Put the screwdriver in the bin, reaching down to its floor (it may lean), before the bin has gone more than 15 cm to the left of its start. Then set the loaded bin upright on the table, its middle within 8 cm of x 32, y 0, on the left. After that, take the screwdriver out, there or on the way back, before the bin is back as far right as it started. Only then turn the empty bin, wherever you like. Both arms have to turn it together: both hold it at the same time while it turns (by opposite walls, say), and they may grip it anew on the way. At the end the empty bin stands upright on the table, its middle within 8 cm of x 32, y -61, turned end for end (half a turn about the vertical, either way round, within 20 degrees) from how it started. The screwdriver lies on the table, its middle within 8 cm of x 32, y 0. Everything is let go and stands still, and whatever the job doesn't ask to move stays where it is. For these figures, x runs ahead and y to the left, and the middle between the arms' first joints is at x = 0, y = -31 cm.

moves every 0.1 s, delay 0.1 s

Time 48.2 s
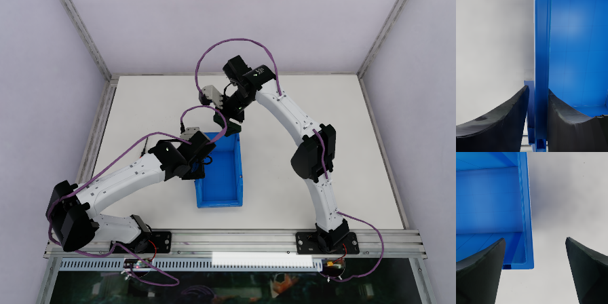C561 R493693383442581495499506600064 L472707347505586550600493501015

L501497502
L501497502
L501497502
L500497502
L500498501
L500498501
L501498501
L501498501
L501498501
L501498501
R498506499500499500500 L501498501
R496512498500497500500 L501498501
R494526497500496500500 L501498501
R493540496500496500500
R495541498
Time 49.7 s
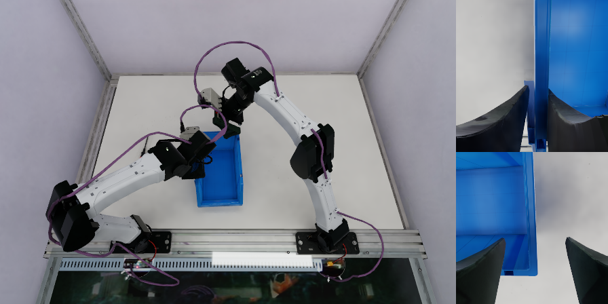C561 R493701381444582490496509600064 L473706347505586551600493502015

R495529502503498503500
R494509507506499505500
R494499508506500505500
R497493506506500504460
R499492504505500503460
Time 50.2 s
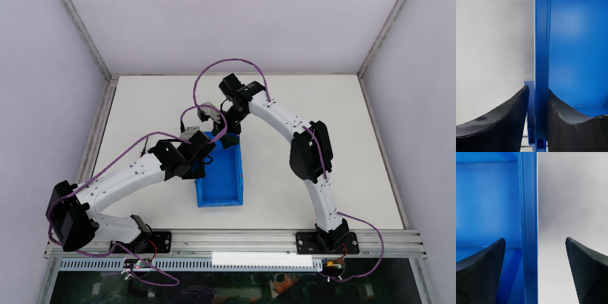C561 R491711381444582489494509599052 L473706347505586551600493502015

R501492502504500502460
R502491501503500502474
R502492501503501502479
R505492505504502501493
R505492504504501501493
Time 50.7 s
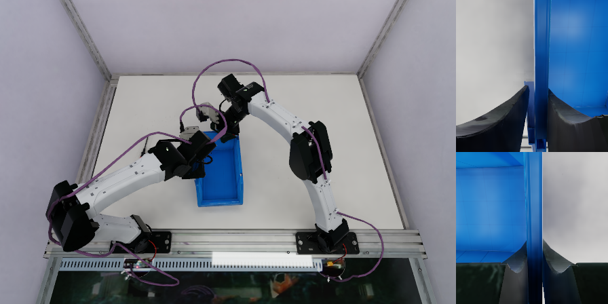C561 R490711380443581488493510599007 L473706348505585552600493503015

R505492504504501501493
R506492504504503501493 L500500500500502499490
R508492504504504501493 L500500501500504499490
R513492504504511501493 L498500505500510499490
R518492504504516501493 L497500509500516499490
R523491504504523500493 L496500514500523499490
R525489504505527500493 L496500518501527498490
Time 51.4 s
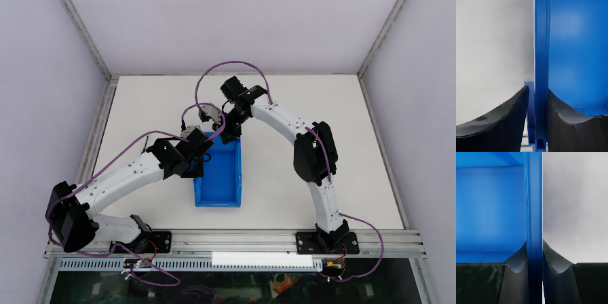C561 R493711379442581494505511599008 L472706349510587549599493491015

R526490502505529500493 L496501520502529498490
R526491501505529500493 L497502520502530498490
R526491499505529499493 L498503520502530498490
R525493497505529499493 L499504520501530498490
R525495494504530499493 L500505519499530499490
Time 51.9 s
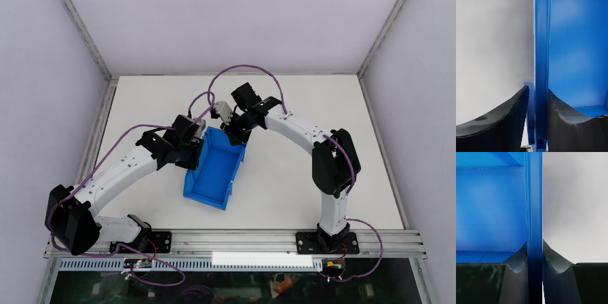C561 R500710377444581515538509592008 L470705356528585544591492458015

R525495492504530499493 L502505519499531499490
R524493490504531499493 L503503518499531500490
R522493488504531498493 L502504517499531499490
R520494484504530498493 L503504515498531500490
R518496481503530498493 L503506513498530500490
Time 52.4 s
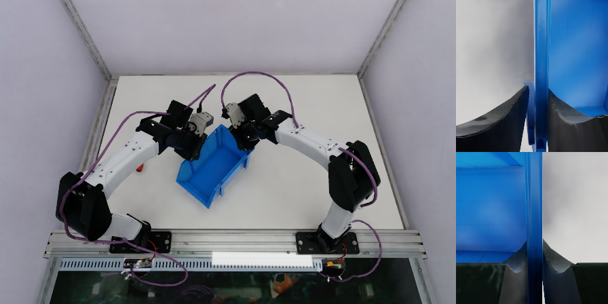C561 R507709373454582535568507573008 L472705363542585532570492429015

R516498478503530498493 L503507510497530500490
R515498476503530498493 L503508509497530500490
R512499475503530499493 L504508508496530500490
R511499474503530499493 L506508507496530500490
R510499472502530498493 L507508505495530499490
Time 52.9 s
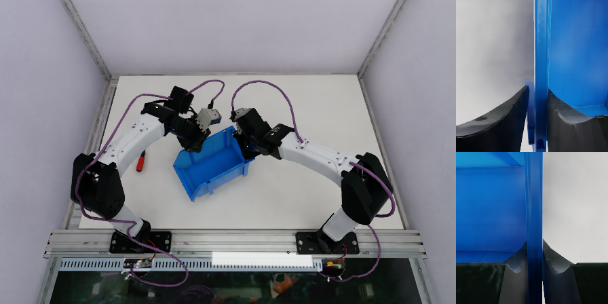C561 R510708365470581550590506544008 L474704370549585516540494409014

R509499470501530498493 L508508502494529499490
R507500469501529498493 L508508500494529499490
R506500469501529498493 L509508499494529498490
R504502469502529498493 L510511498494529498490
R503504469501529497493 L511516498493528498490
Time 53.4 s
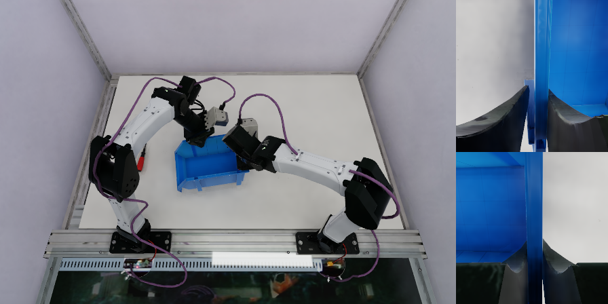C561 R510708356490581558599506509008 L477704373550587498505494400014

R501509471501527497493 L509521496493526498490
R501510473501523497493 L508523495493523498490
R501508477502519497493 L507522494494519498490
R504503483502514496493 L505517494494513498490
R505501486502511496493 L504514495494511498490
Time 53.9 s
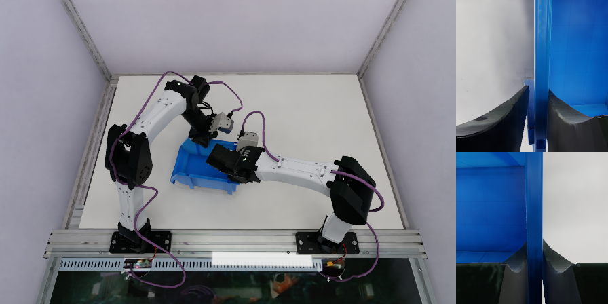C561 R507713348506582557598506480008 L480709374547586482477492403014

R505499489503509496493 L504513496494509498490
R504499489503509496493 L504513496494510498490
R504500489503509496493 L504514495494509498490
R503500489503509496493 L503514495494509499490
R504499490503507496493 L503513495494507499490
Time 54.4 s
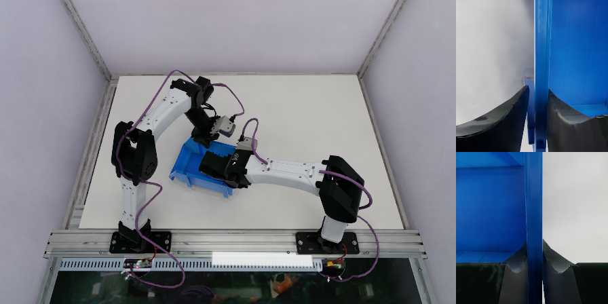C561 R505715345513582556595506469008 L482711374545586476466492406014

R505498491503506496493 L502512495494506499490
R507497493503503496540 L501510495494503499540
R507496495503502496540 L500510495494502499540
R508495497503501496540 L499509495494501499540
R508495503504502497518 L496512489491501501511
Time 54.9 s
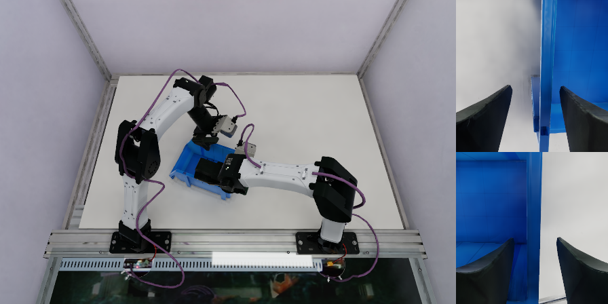C561 R504715341516582554594504467048 L484711377546586478461497408054

R508496505504502498514 L495513486490501501507
R508496505504502498507 L495513485490501501500
R507496505504502498500 L494513485489501501500
R507496506504502498500 L494513484489501502500
R507496506504502498500 L494513484489501502500
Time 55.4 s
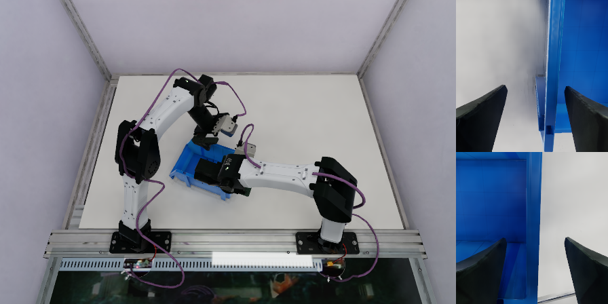C561 R504715341516583554594504467061 L484711377546586479461498408061

R507496506504502498500 L494513484489500502500
R507496506504502498500 L494513484489500502500
R508496506505502498500 L494513484489500502500
R507496506505502498500 L493513484489500502500
R507496506505502498500 L493513484489500502500
R506496506504502498500 L494512484489500502500
R506496506504502498500 L494511484489500501500
R506496506504502499500 L494511484490500501500
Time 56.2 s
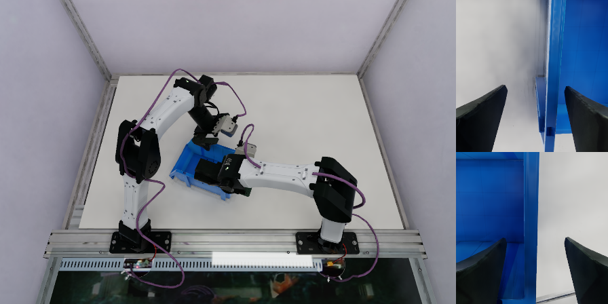C561 R505715341517583554594503466061 L484712377546586478461497408061

R505496506505502499500 L494510484490500501500
R504496506505502499500 L494510483490501501500
R505496506505502499500 L494510483490501501500
R505496506504502499500 L494510483490501501500
R505496506504501499500 L494510483490500501500
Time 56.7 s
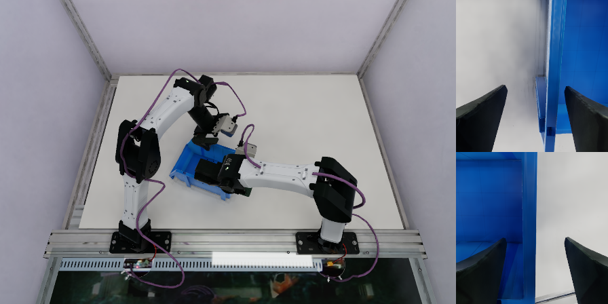C561 R505715341517583554594503466061 L484712377546586478461497408061

R505496506504501499500 L494510483490500501500
R505496506504501499500 L495510484490500501500
R505496506504501499500 L496509484490501501500
R505496506505501499500 L496509484490501501500
R504496506504501499500 L496509484490501501500
R504497505503501499500 L497507486491500501500
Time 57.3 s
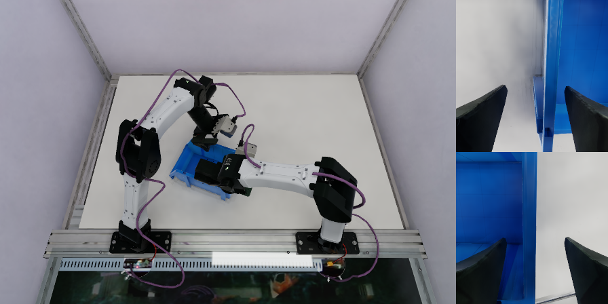C561 R505715342517582555594503466061 L483713377545586476461495408061

R504497503 L497506486492500500500
R503498503 L497506487492500500500
R503498503 L497506487492500500500
R503498503 L497506487492500500500
R503498503 L497506487492500500500
R503498503 L497506487492500500500
R503498503 L498506487493500500500
R503498502 L499505489494500500500
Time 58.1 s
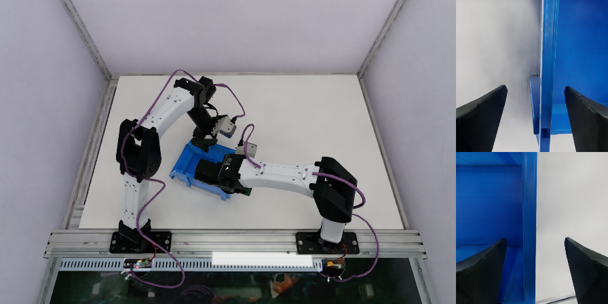C561 R505714342518581556594503466061 L483713375544586473461491408061

R502488501 L500493492498500499500
R502478500 L501481495501500498500
R501460500 L501464497505496497500
R500446500 L502447499509493495500
R502454499 L503445501511485495500
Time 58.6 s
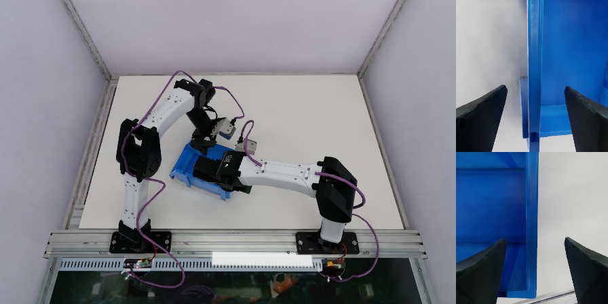C561 R504706343517581557594504466061 L482712373544585472462489408061

R507467498 L503448502511478495500
R510485497 L502462500508472497500
R508494497 L500480499505469499500
R504496499 L498491496503467500500
R502496501 L497492496505466500500
